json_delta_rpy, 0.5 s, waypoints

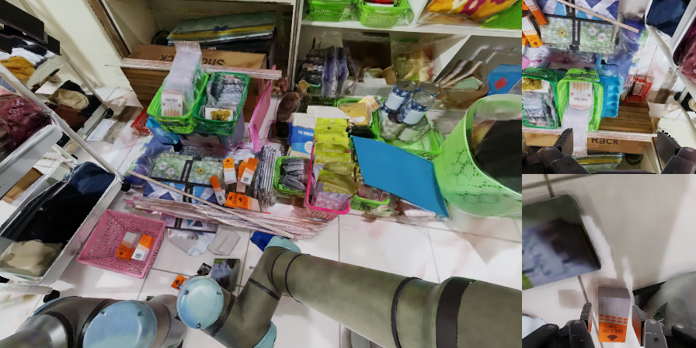R 95 226 46, 8 37 -93, -95 31 4, 45. L 440 441 551, 55 0 -84, -1 100 0, 87. Camera 77 0 750, 51 6 -86, 7 -100 -3

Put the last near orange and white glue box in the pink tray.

{"right": {"position": {"x": -0.5, "y": 11.9, "z": -26.1}, "rotation": {"roll": -0.1, "pitch": 0.1, "yaw": 0.0}}, "left": {"position": {"x": -0.2, "y": 0.0, "z": -0.2}}}
